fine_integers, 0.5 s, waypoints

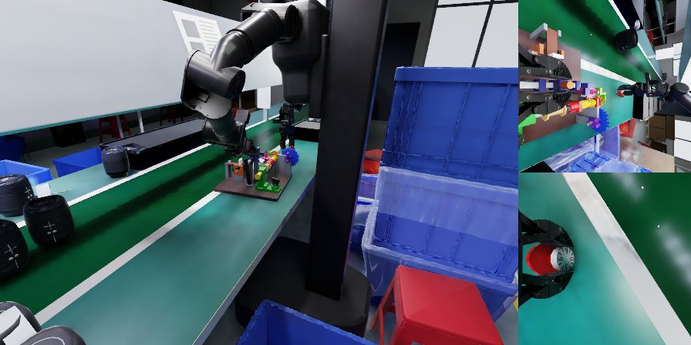R 190 -489 22, -9 6 -99, -53 -85 0, 42. L 167 45 166, 9 -86 -50, -99 -10 -1, 20. Camera -341 1039 533, 40 -83 -38, -90 -43 0
19002,-48903,2155,-29872,8480,1647,4161,16747,4522,16595,16718,-15177,9784,1990

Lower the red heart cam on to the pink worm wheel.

18946,-48732,5195,-29829,8362,1609,0,16733,4510,16569,16707,-15177,9805,2
